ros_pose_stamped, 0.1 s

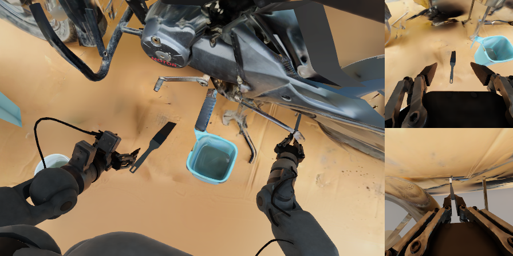R 588 -167 94, 90 -4 -43, 7 100 4, 10. L 320 290 239, 68 -12 -72, -18 -98 0, 79. Camera 113 10 1214, 31 12 -94, 37 -93 0
right_pose: {position: {x: 0.5877, y: -0.1672, z: 0.0943}, orientation: {x: 0.040, y: 0.844, z: -0.001, w: 0.535}}
right_gripper: {position: 0.0100}
left_pose: {position: {x: 0.3205, y: 0.2899, z: 0.2391}, orientation: {x: 0.924, y: -0.082, z: 0.371, w: 0.033}}
left_gripper: {position: 0.0793}

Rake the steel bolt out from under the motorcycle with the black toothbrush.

right_pose: {position: {x: 0.5919, y: -0.1673, z: 0.0972}, orientation: {x: 0.040, y: 0.843, z: -0.001, w: 0.537}}
right_gripper: {position: 0.0000}
left_pose: {position: {x: 0.3202, y: 0.2899, z: 0.2388}, orientation: {x: 0.924, y: -0.082, z: 0.371, w: 0.033}}
left_gripper: {position: 0.0795}
